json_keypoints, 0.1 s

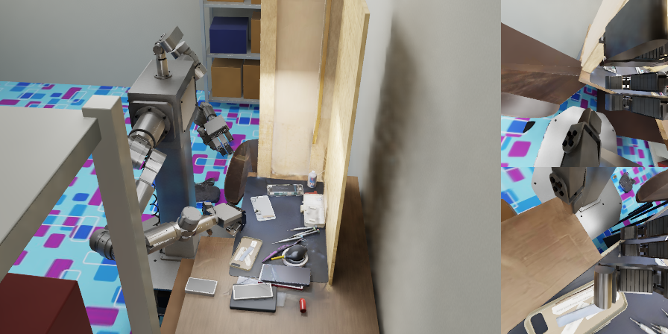R 242 -234 30, -21 9 -97, -90 -41 16, 84, tips -59 -46 147, -83 -140 146, -62 -165 144, -6 -90 64. L 181 204 111, 22 -2 -98, 71 -68 17, 21, tips -57 92 118, -57 116 114, -34 142 123, -11 105 31. Camera 494 -1623 1291, -8 82 -56, 99 10 0
{"right": {"points": [267.5, -245.1, 146.4, 288.5, -212.3, 21.6, 195.4, -255.4, 37.8], "thumb": [-59.5, -46.5, 147.4], "index": [-83.1, -140.2, 145.7], "middle": [-62.2, -164.6, 143.9], "ring": [-5.7, -90.0, 63.7]}, "left": {"points": [154.4, 206.0, 227.9, 195.7, 189.6, 114.5, 166.3, 217.8, 107.3], "thumb": [-57.1, 92.2, 118.4], "index": [-57.2, 116.4, 114.5], "middle": [-34.1, 141.6, 123.2], "ring": [-11.3, 104.8, 31.4]}}

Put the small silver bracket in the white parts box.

{"right": {"points": [268.1, -246.5, 146.4, 288.4, -213.1, 21.6, 196.2, -258.7, 37.8], "thumb": [-59.6, -46.7, 147.4], "index": [-83.0, -139.9, 145.6], "middle": [-62.1, -164.4, 143.8], "ring": [-5.7, -90.1, 63.9]}, "left": {"points": [154.5, 206.1, 227.8, 196.1, 189.3, 114.5, 165.9, 218.2, 107.1], "thumb": [-57.1, 92.7, 117.8], "index": [-57.2, 116.3, 114.4], "middle": [-33.9, 140.9, 122.9], "ring": [-11.3, 104.8, 31.3]}}
